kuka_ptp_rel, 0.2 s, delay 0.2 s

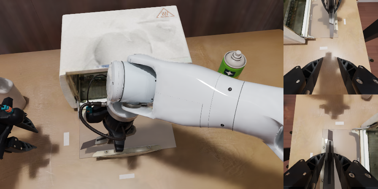R joints -8 -76 -11 -72 41 46 48, 446 67 90, -2 29 -96, 100 1 -2, 23. L joints 3 -31 17 -75 -32 5 -66, 453 276 114, 0 -41 -91, -100 0 0, 43. Camera 176 18 745, 51 -6 -86, -11 -99 0

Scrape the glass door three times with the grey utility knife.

R: PTP_REL {A1 0.77, A2 0.42, A3 0.14, A4 -0.52, A5 0.13, A6 0.29, A7 0.53}
R: GRIP(0.0)
L: GRIP(43.7)
